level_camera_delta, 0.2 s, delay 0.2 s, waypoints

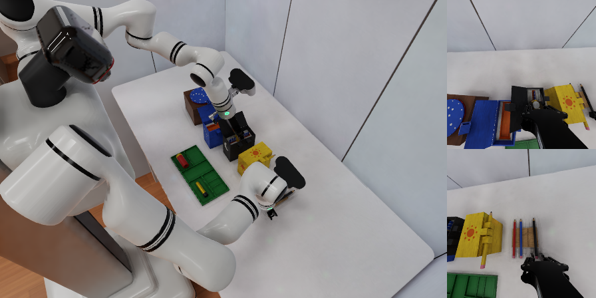R 133 828 393, 13 95 28, 53 18 -83, 20. L 51 744 632, 28 95 16, 48 1 -88, 23. Camera 847, 0 80 61, 100 0 0

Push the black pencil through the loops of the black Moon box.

R501503502500500500480 L500504500500500500477
